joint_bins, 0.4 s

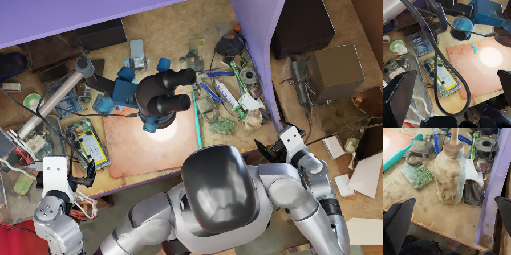R joints 49 -27 -15 -35 24 9 29, 150 -204 78, 81 32 -49, 37 -93 0, 81. L joints 34 67 99 -35 -66 86 -52, 165 276 265, 75 -30 -59, -36 -93 1, 81. Camera -104 81 1288, 26 -7 -96, -27 -96 0

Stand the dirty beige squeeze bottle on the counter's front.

128 128 128 127 128 128 128 255 128 128 128 128 128 128 128 255
